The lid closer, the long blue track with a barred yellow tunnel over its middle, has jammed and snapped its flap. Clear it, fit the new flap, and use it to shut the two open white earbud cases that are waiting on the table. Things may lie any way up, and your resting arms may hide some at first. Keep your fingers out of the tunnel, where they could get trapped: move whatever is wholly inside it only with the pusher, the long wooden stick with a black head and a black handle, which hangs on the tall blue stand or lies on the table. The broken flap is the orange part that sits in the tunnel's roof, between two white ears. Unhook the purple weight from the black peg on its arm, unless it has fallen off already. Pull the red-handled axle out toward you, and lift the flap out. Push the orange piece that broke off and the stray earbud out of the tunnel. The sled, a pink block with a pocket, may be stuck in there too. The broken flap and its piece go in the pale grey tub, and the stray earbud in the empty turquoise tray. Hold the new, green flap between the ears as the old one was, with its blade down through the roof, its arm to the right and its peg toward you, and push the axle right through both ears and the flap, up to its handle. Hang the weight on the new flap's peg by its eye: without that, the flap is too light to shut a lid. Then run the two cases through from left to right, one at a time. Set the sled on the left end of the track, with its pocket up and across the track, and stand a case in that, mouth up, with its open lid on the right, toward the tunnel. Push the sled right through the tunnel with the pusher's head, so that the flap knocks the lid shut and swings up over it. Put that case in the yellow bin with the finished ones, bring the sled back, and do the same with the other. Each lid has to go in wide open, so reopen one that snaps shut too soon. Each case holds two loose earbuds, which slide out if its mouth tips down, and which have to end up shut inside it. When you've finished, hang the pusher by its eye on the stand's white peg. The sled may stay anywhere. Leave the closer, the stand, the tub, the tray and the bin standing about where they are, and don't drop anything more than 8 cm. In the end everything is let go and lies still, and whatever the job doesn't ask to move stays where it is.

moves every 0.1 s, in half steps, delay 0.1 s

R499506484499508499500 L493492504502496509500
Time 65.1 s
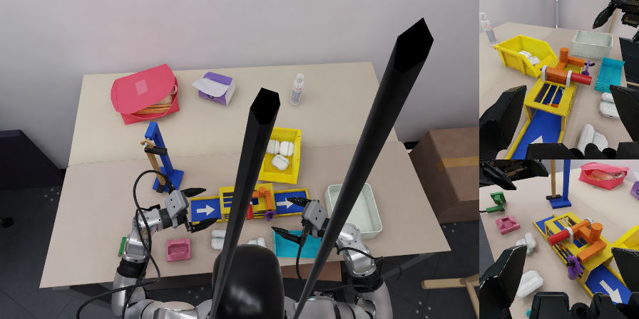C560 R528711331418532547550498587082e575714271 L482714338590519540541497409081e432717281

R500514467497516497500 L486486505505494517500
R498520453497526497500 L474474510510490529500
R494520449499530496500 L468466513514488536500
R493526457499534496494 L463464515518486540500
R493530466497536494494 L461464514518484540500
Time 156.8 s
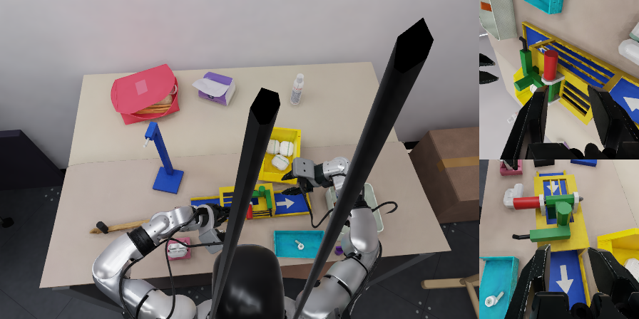C560 R532716354424565508506495600035e566690305 L492728335565571528432570480038e429693293

R557486485508524517500 L466502477478482493500
R546486476508524517500 L468500477478482491506
R549490468506530519500 L461502476475480491506
R542492469506526516500 L464504479478482493500
R531488466506524516500 L467502479476482492506
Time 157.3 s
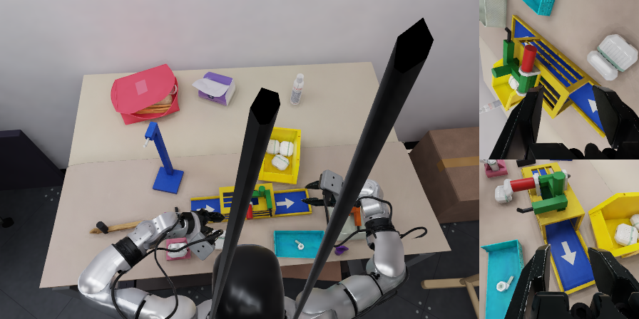C560 R546718348423558527529494596035e576689291 L483729329564573525439567458047e424689285

R534494457505528514500 L463506477475480491506
R536494459504526513500 L464506482478482493500
R524492459505526514500 L465506483479482492506
R527500453504530513500 L462508483476480492506
R529506452501528510500 L461510484478480493500
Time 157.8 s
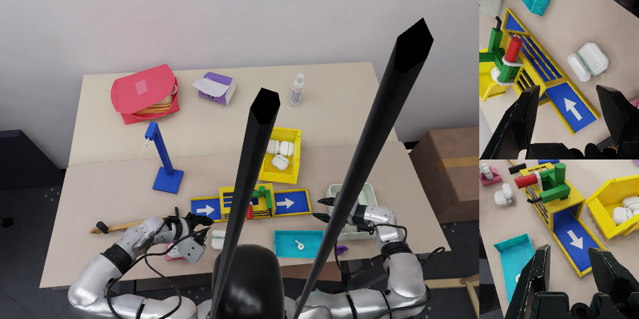C560 R554720337425552541546496588035e580681279 L476730324564574521449562441056e422685280

R523506451501528510500 L464512484476480492506
R528514444500532508500 L458514484473478492506
R529516446497530506500 L460514486475480493500
R526520443497532506500 L460514486475480493506
R529528437496536504500 L457518486472478493506
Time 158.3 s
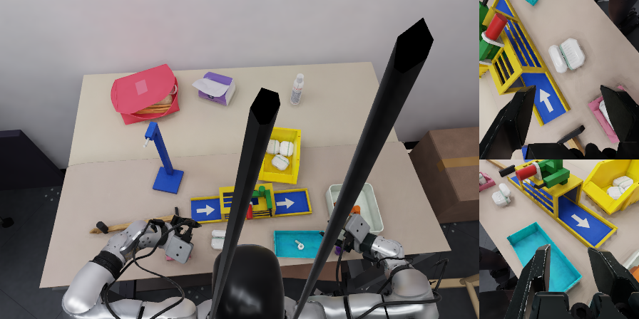C560 R558723324433548557565501576035e579672273 L468733320565574517462552423065e422682275

R528526442494532503500 L461516487476478495500
R525530439493532501500 L461518490473478495506
R527536432490536498500 L455522490470476495506
R522534441490528498500 L462520494476478495500
R521536443492530500500 L463522493475478493505
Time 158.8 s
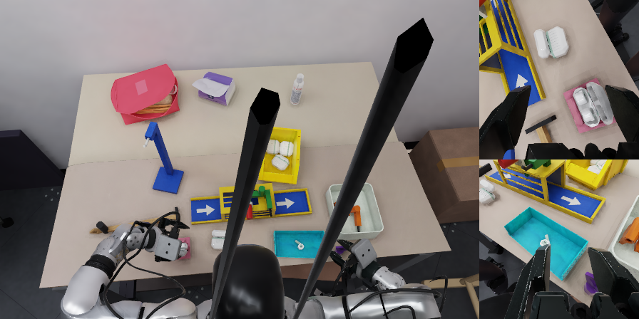C560 R563728313447548570581503559035e578672273 L461736318566574514475539411073e422682274

R525544442493536498500 L461526493471476492505
R528556442490542498500 L452534495465470492505
R532560452492542497500 L452536498465468492500
R534558474495538494500 L457536501466470493500
R532552487495532494500 L465532503470474495500
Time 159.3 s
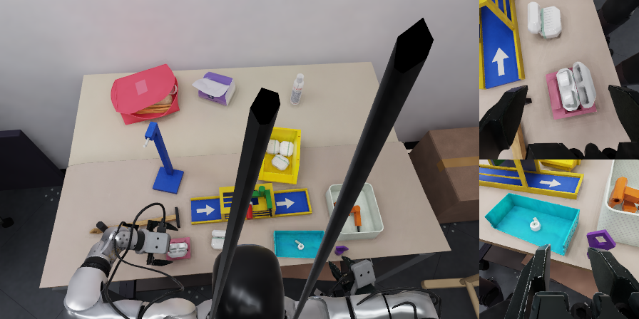C560 R566737306468548582594505534035e581680271 L454741317568572510493520402079e421685275

R531544496493526493500 L470528503475480496500
R523534492493518493500 L476520500483484499500
R521528497495514494500 L480516499489488500500
R519522496495510494500 L483512499492490500500
R517522498493508495500 L485512498492492500500
